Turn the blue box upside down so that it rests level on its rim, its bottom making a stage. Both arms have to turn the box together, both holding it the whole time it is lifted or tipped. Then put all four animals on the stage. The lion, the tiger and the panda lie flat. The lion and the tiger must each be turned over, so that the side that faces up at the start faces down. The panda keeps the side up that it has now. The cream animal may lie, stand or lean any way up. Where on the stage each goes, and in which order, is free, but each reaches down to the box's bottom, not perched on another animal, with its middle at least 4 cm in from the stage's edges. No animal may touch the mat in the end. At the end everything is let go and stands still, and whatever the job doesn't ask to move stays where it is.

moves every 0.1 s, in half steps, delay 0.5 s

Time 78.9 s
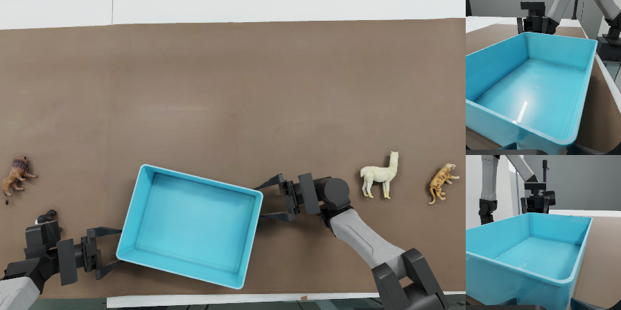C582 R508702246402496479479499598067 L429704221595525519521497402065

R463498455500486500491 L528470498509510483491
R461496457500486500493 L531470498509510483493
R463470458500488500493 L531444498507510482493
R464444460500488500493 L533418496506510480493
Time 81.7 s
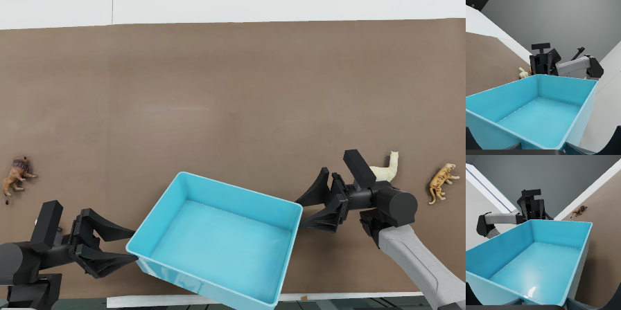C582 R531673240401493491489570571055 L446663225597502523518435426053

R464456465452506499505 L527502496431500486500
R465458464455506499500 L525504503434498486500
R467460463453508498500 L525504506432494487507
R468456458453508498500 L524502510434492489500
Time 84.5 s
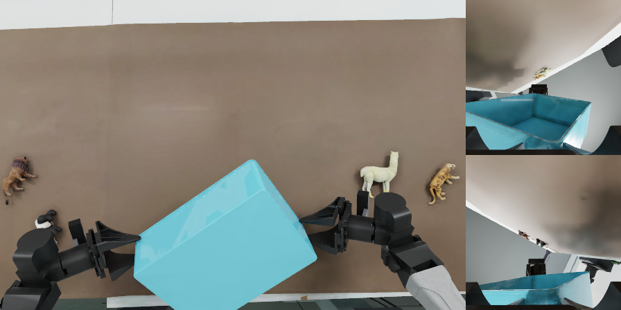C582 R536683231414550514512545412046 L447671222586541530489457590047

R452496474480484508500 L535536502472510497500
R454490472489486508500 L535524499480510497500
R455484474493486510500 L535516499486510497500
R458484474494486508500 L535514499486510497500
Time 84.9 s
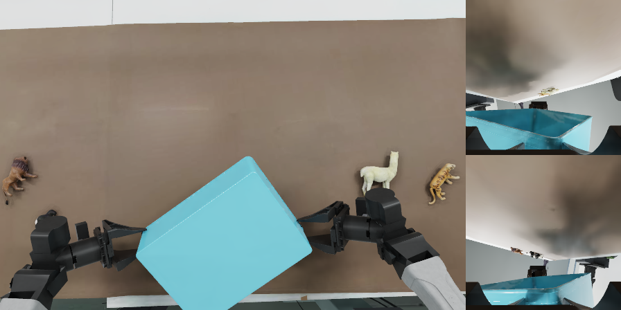C582 R536689230420560504513523404045 L446684225581554522487481597045

R457482475493486510500 L534512498487510496500
R457472475497486514500 L534498498492510491500
R457466478498488516505 L534494501494510491500
R458466477498488516500 L535490499496510490500
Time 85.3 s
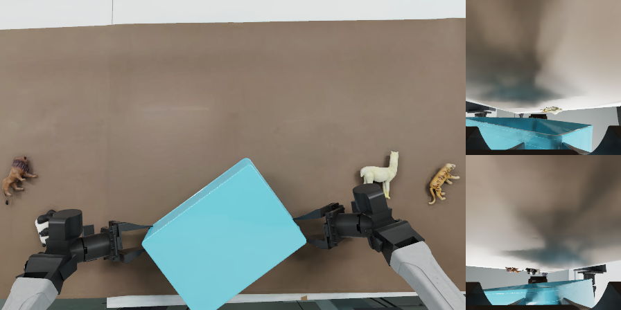C582 R536699230427568496513509401045 L445696225576563513486496599045

R458468477500488514500 L535492499494510491500
R458470477498488516500 L535494499494510491500
R458468477498488516500 L534494501494510491500
R459470478498488516500 L535494502493510490500
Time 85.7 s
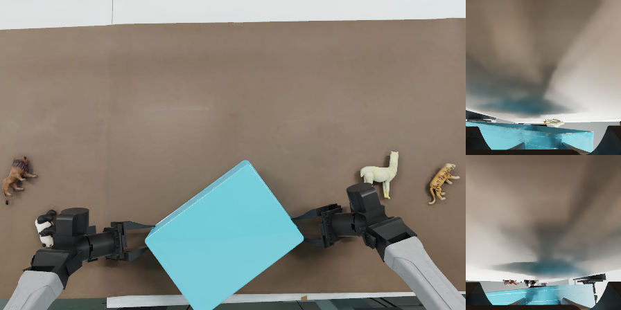C582 R536704229432573494514504401044 L445701224572569510486501599045

R459464478500488517500 L535486502496510487500
R458458479500488520500 L535480502499510484500
R458452479500488523500 L534476503497510483500
R458452479500488523500 L535474502499510482500
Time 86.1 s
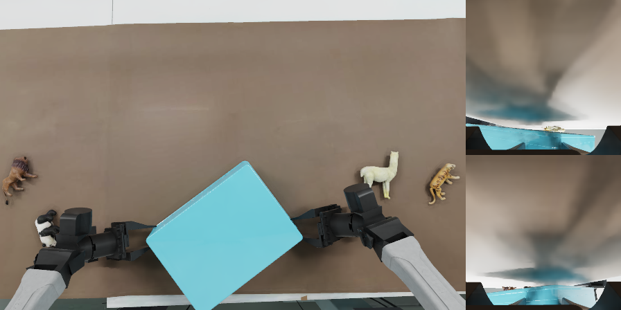C582 R536707229435576494513503401043 L445704224569572508486502599044

R458452479500488523500 L537474503499510482500
R458452479500488523500 L537474503499510482500
R459450481500488523500 L535474502499510482500
R458450479500486523500 L535474502499510482500
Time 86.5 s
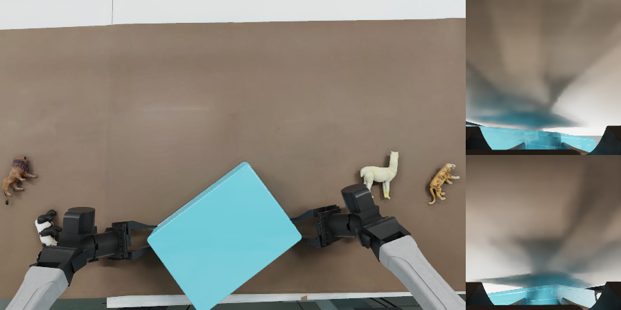C582 R536708229437578493513502401043 L445706223567574507486504599044

R459450481500488523500 L537474503499510482500
R458452479501488524500 L537472503499510482500
R458452479500488525500 L537472503499510482500
R458456479501488518500 L537482503499510490505
R456462481503488514500 L537492503499510499500
R456464481504488510500 L537498506497510503500
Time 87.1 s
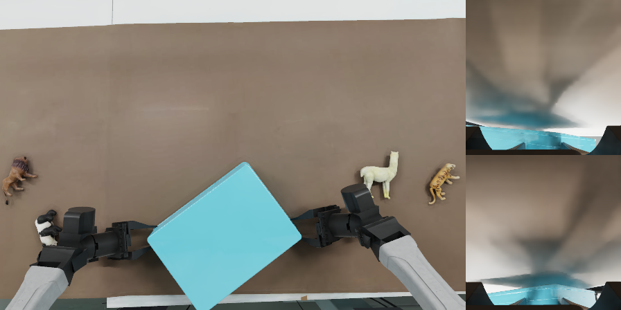C582 R536708229438578493513502401043 L445706223567574507486504599044

R455464482504488510500 L538500508497510503500
R454460484503488511500 L538496508499508499500
R452460482503488514505 L538494508499508496505
R452460482503486517500 L538494508499508493500
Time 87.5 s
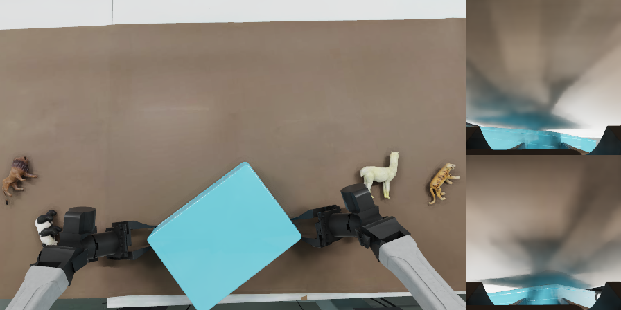C582 R537709229439579493513502401043 L445707223565576506486504599043

R454462481503486517500 L539494509499510493500
R451460481502486520500 L541492508499510490500
R452458479502486523500 L542484509500510486500
R451454478501486524500 L539484506500510486500
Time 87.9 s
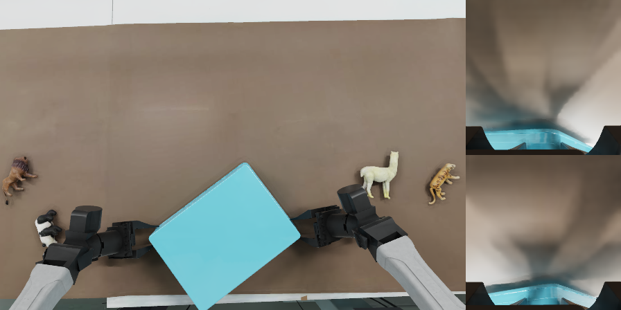C582 R537710229445583494513502401042 L445711223557582505486504599041

R449454479501486524500 L541484505499510484500
R449452479501486524500 L539484506499510484500
R449452479500486525500 L539484506499510484500
R449452479501486527500 L541484505499510484500
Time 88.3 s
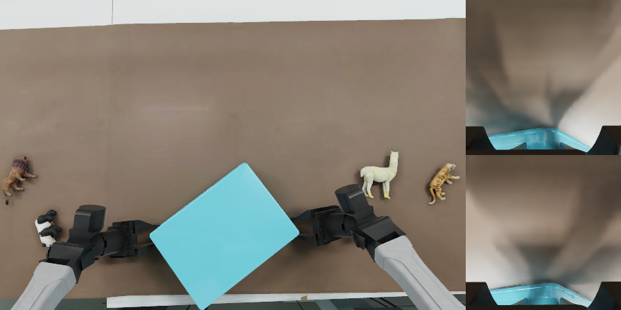C582 R537712229448585495513502401039 L444713224553585504486504599040

R449450479501486527500 L539484506499510484500
R449450479501486527500 L541484505499510484500
R471458487500490520514 L521490505500504492514
R490466493497494514500 L503498503501498499500
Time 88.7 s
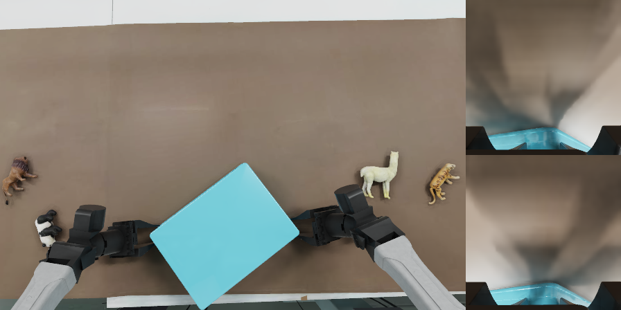C582 R537712229449586495513503401039 L444713224553585504486504599040

R500470497498496510494 L496500501503496503495
R514482503499500504484 L483504503501494507483
R521478502500500506509 L473500507500494506507
R524472502503498506516 L469494502499496501517
R537448503503498506515 L453470501499498501516
R549422508507500507509 L442444503501500501508
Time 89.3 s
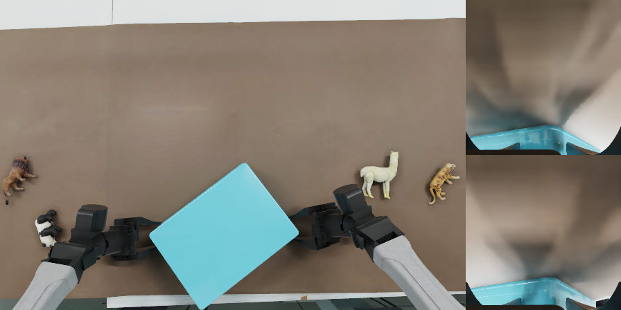C582 R536711228447585494514501401050 L445712223553585504487503599052

R538416513513498510505 L449430513507502502506
R521418516517498512500 L463424528516506502500
R510430513520492512500 L453430532521518510500
R513438507520488509500 L437440530524530519500
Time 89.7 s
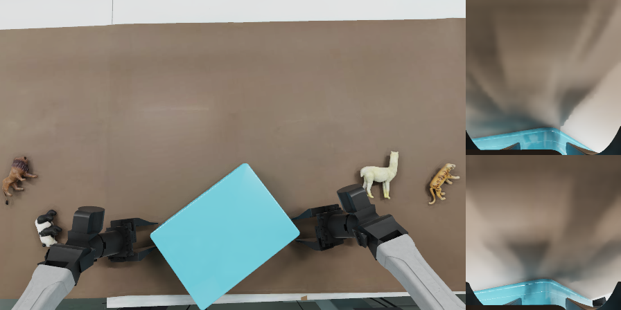C582 R539711227449585490515497401056 L443712223551586505484504599057

R520440509525478506500 L417456538528538526500
R524438513534470506500 L406474541529542530500
R520446514534474506500 L426496530521534524500
R525456515534470503500 L423514524514534526500
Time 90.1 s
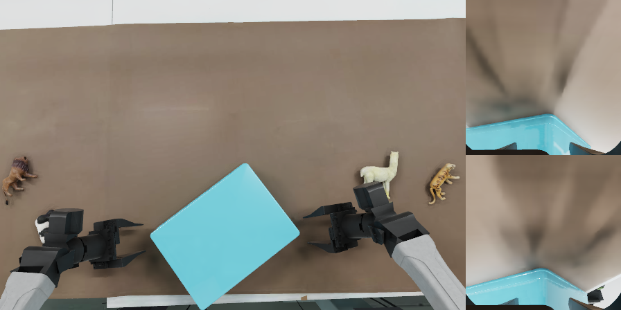C582 R545704228449585489515496401062 L436703222550586503484506599065

R534460512535466502500 L418518524512536527500
R531464515532472502500 L427516526511530523500
R535472516531470501500 L420514527512532524500
R539478515531468498500 L416516525511536526500
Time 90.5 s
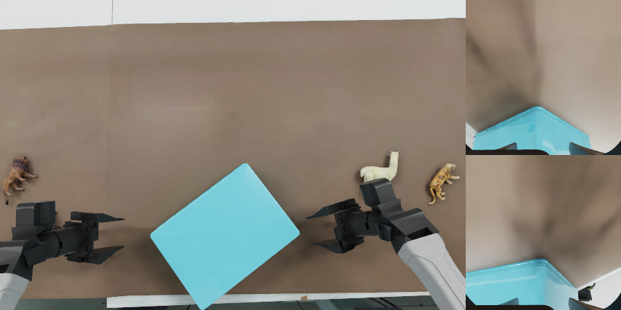C582 R547699228449585489525503403062 L425694227542591508498492600065

R532484516527474499500 L427516523508530523500
R536492518527470499500 L422516523509532524500
R541498516526466498500 L416516525509534527500
R537498515524472499500 L425516523508528523500
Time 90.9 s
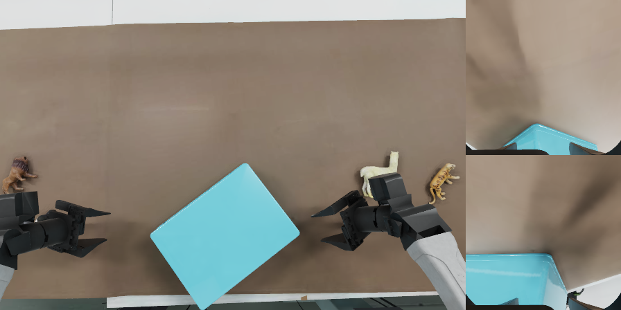C582 R550695230449586493539515409062 L415695231533594510514485598065

R539498518527470499512 L418518521507530524500
R541498516528466498512 L412518524508534526500
R535498516524472496505 L425516523507528521500
R538502516526470498500 L419518523508530523500
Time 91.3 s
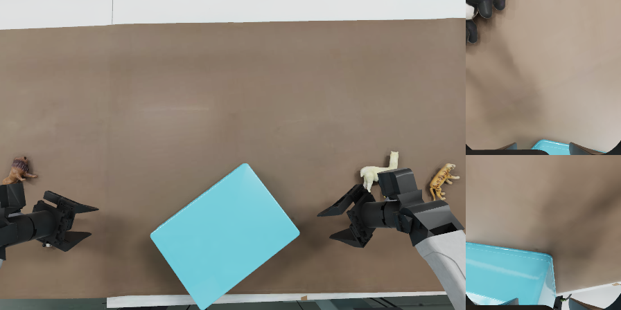C582 R554692233451587496552526419062 L405695235524596512530481594065

R541502516527468496500 L412518530511534526500
R537502515523474498500 L423516527508528523500
R541502516524470496500 L418516524508530526500
R542502518527466496500 L410516528509534527500
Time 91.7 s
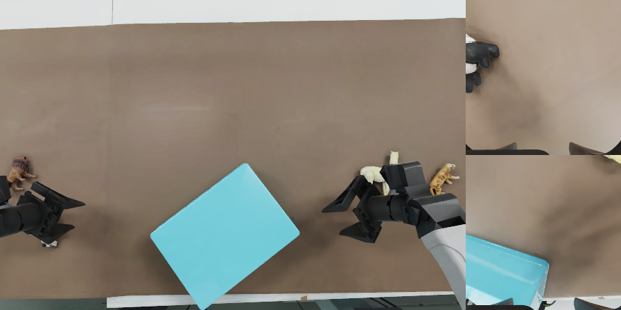C582 R559692235451587498564534431075 L394696238515598516544479587065

R535502516523472498500 L422516525508528523500
R538504516524470496500 L415518524507530524500
R542504518526466498500 L410518525508534526500
R537502515523472498500 L423518524507528521500
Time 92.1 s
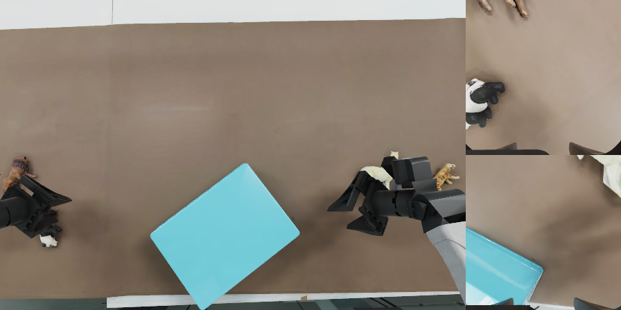C582 R563693238452588501573540445075 L385696242507598521558479579065

R541502516524470496500 L418518521507530524500
R542502518527468496500 L412518527508534526500
R535500516523474498500 L423516524505528523500
R539502518526470498500 L418518521504530524500
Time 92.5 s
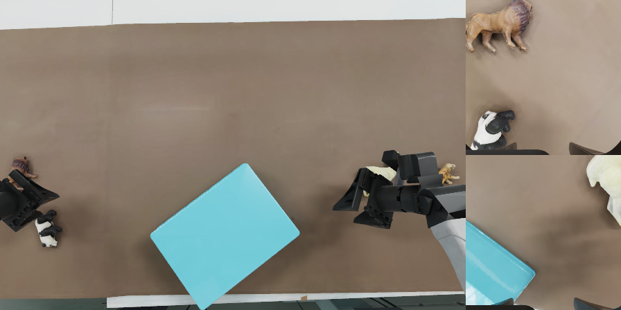C582 R567693240453588504581545462075 L375696246500596528570481568065

R543504522528466498500 L412518527507534527500
R548504526533460496500 L406518529511540531500
R552504528533458496500 L406518524511542531500
R552504528535456496500 L435520510504532521500
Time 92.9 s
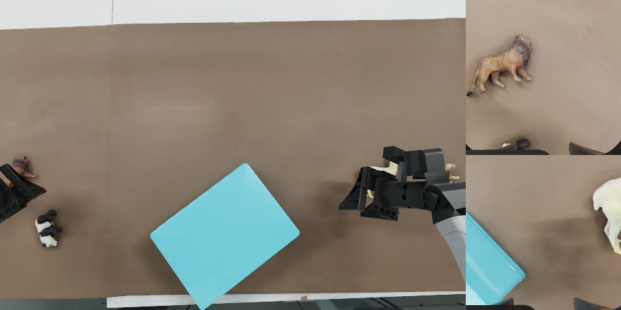C582 R571693243453588506586547480075 L364697250493593535581484556065

R550504526535454496500 L466528497494520511500
R549502525535454496500 L486532494491512503500
R549502528537454498500 L492532494493508498500
R549500528537454498500 L493532496493506498500
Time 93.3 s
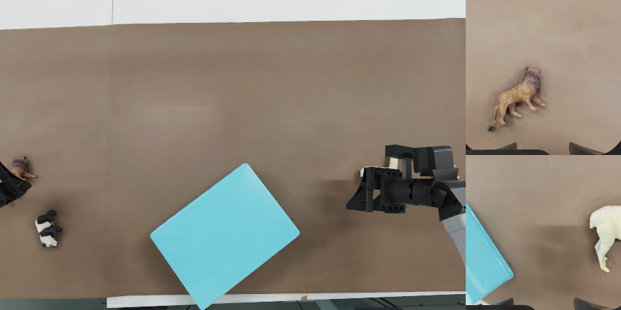C582 R576694246453588509588547500075 L352696255486588545591493542065

R548500529537452498500 L493532496494504497500
R543500530538452499500 L494530497494502497500
R542500532537452501500 L496522496
R543500530537452501500 L497512497
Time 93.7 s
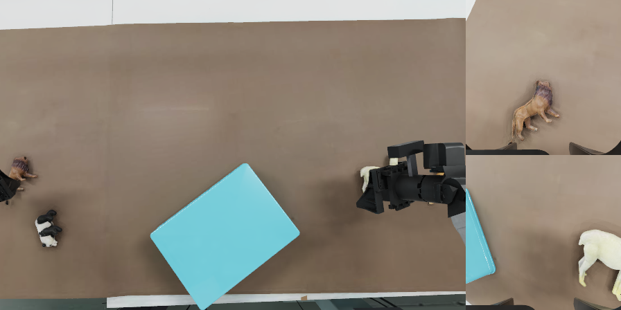C582 R582695249453587512586543527075 L347695256483586549594500533065

R543500530537452501500
R542500529537452501500
R542498529538452502500
R541498528538452502500
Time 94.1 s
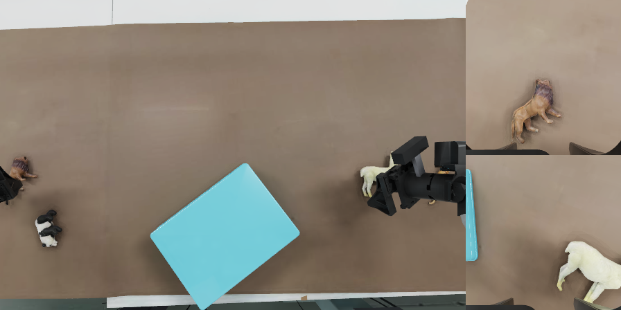C582 R589695253452586515578535552075 L346698256485587547595500531065

R539498529537452501500
R536498526537452501500
R532498525537454501500
R522496517527466502500
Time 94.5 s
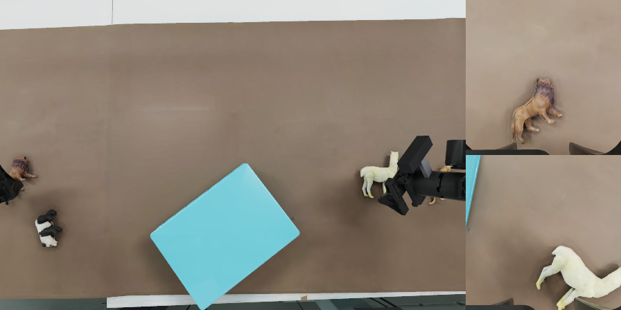C582 R595696256449584517564524573075 L346699256485587547595500531065

R520496514524468502500
R518496513524470502500
R520496514524472502500
R518494510520480503500
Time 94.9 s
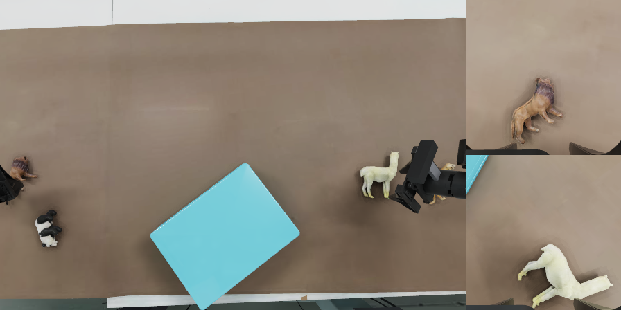C582 R600697260446582518546510588075 L346699256485587547595500531065

R517496509518478505500
R517498509520476503500
R518498510521474502500
R515496510518480502500
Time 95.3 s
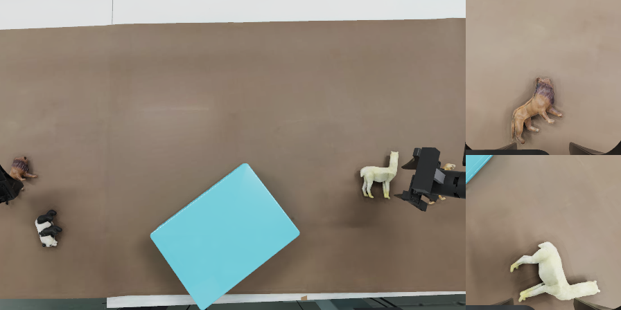C582 R603697261443580518530500595075 L346699256485587547595500531065

R510496507513486504500
R506494506507492504500
R504494504506496506500
R506492503506500506500
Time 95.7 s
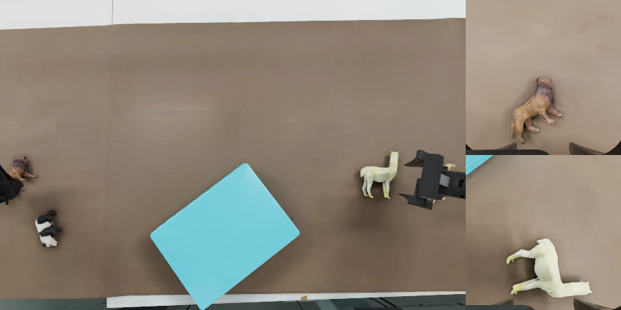C582 R605697263442579518519492598075 L346699256485587547595500531065

R504494501504500504500
R504494501
R501496501
R500496500
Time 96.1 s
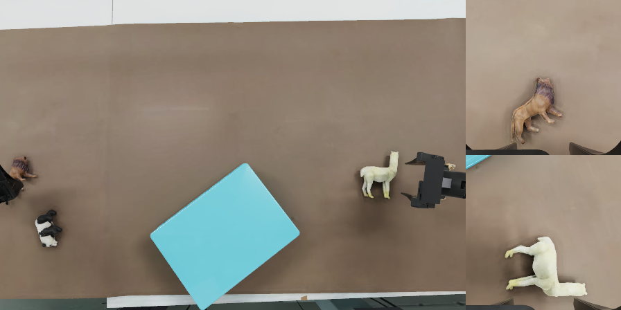C582 R606697263441579517512487598075 L346699256485587547595500531065

hold
hold
R480512505 L493508524
R457528513500502500500 L485516548
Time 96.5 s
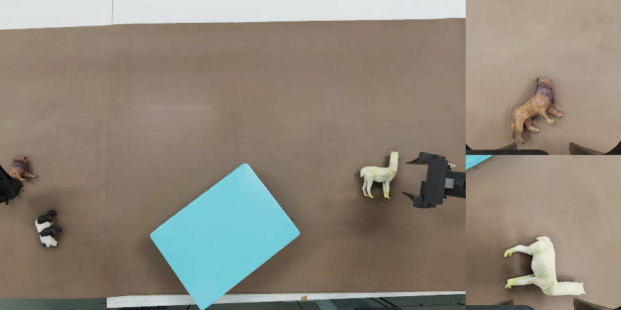C582 R607697263439577518512486598075 L346699256485587547595500531065

R445546506 L478520572
R432558493489504503500 L479512579503502500500
R444560488487504501500 L480508572506502503500
R461560485487506501500 L485510565506502503500
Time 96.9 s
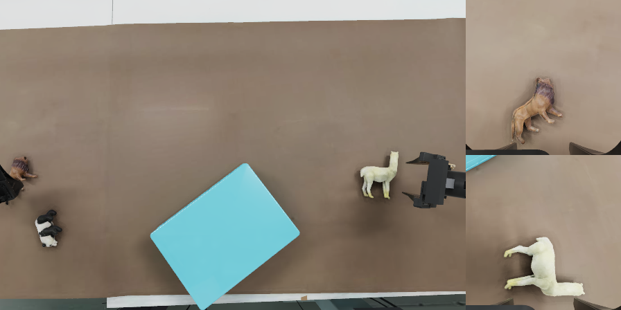C582 R607697264439577519512485598075 L346700256485587547595500531065

R475556485487506501500 L493516548
R481554483486506500500 L499520540
R482548481486504500500 L504516530
R483546480486502500500 L504508530506502503500
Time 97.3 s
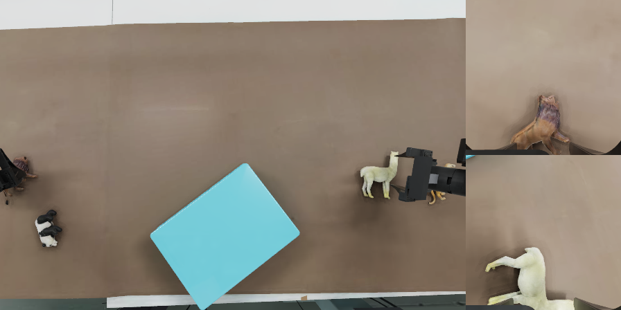C582 R600702269439576523512480597075 L342707265486588544595499531065

R486538480487502498500 L505494528508502503500
R488534481487502498500 L507488527508502503500
R488530481487502498500 L510490521506502503500
R489530483487502498500 L511492517
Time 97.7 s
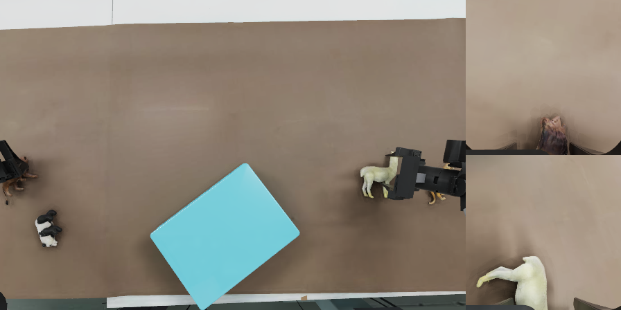C582 R597706270439575525513479597075 L339714270487589544595499531065

R489530483487502498500 L511492514
R489530483487502498500 L511492514
R493524484490500498500 L511492514
R497516489494500497500 L510492513
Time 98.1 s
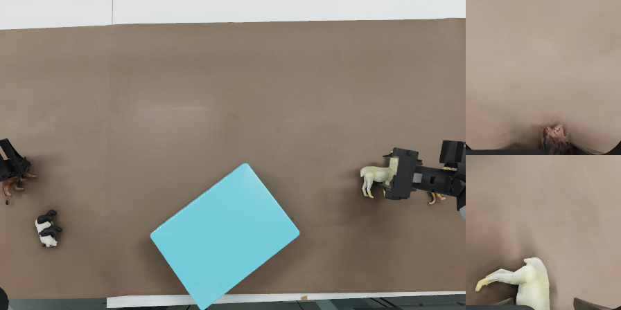C582 R597708269439575524514480597075 L338716272486588545595499531065

R502508493 L505492511
R501502496 L500490508
R500498500500500500460 L497490506501500501460
R500496503500500500460 L497494503501500501460
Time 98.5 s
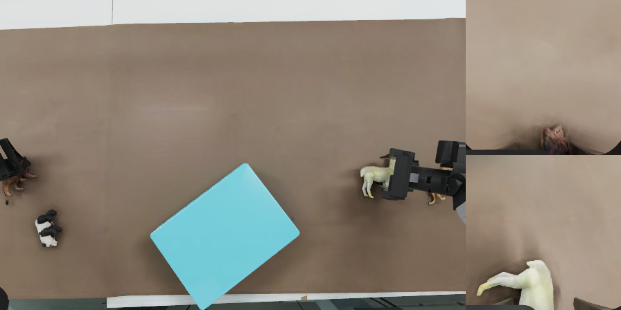C582 R595710268439576522514483598075 L338716272486588546595499531065

R500496503501500501460 L499498499500500500460
R500496503501500501461 L501502496499500499467
R499496501501500501462 L501502496499500499468
R499496501501500501462 L500502497499500499468
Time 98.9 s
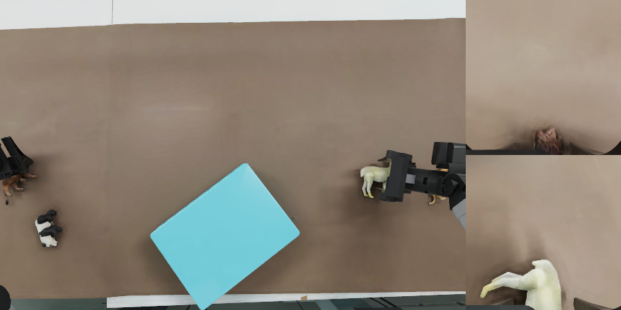C582 R595712267439577520514486598067 L340715274486587547595499530057

R499496501501500501462 L499502496
R500470508506500500490 L497490500
R501448516510500499490 L496480504500500500490
R501436521513500499490 L493474510
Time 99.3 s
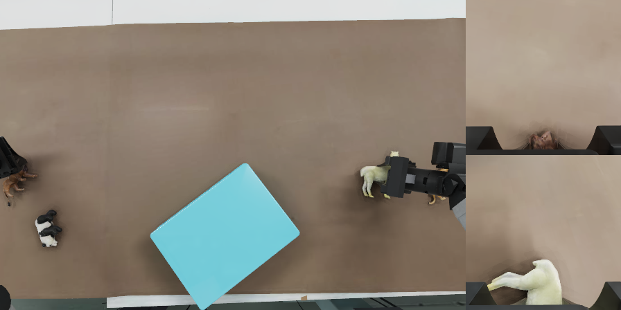C582 R596712267440577520514486598039 L340714275486587547595499530033

R501400524516500499490 L494440508
R500368520516500499490 L497412503
R501382521518500499490 L496426507507500504490
R501404527523500498490 L493452513510500504490
R501432521518500499490 L496482504
